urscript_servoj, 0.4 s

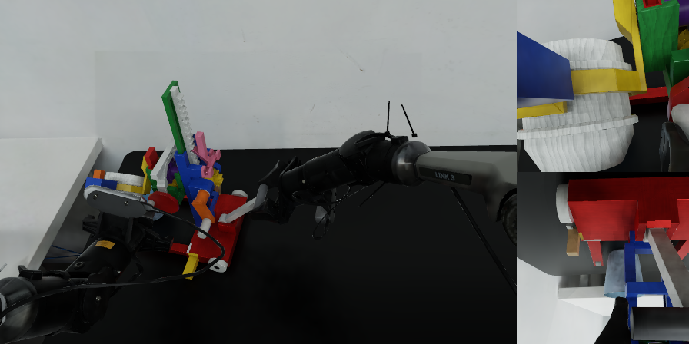R joints 26 121 -81 67 38 79, 401 39 147, 19 74 -64, -97 25 0, 68. L joints -11 90 -21 -11 -40 18, 363 247 167, 89 -7 -45, -19 -96 -22, 12. Camera 20 25 635, 68 3 -73, -1 -100 -4
servoj([0.4573, 2.1184, -1.4162, 1.1763, 0.6642, 1.3818]) # right
rq_move(83) # right
servoj([-0.1927, 1.5755, -0.3607, -0.1916, -0.6912, 0.3089]) # left
rq_move(225) # left

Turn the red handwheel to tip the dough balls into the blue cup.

servoj([0.4678, 2.1422, -1.4246, 1.1674, 0.6434, 1.3953]) # right
rq_move(187) # right
servoj([-0.1994, 1.6743, -0.3433, -0.1282, -0.6841, 0.2577]) # left
rq_move(236) # left
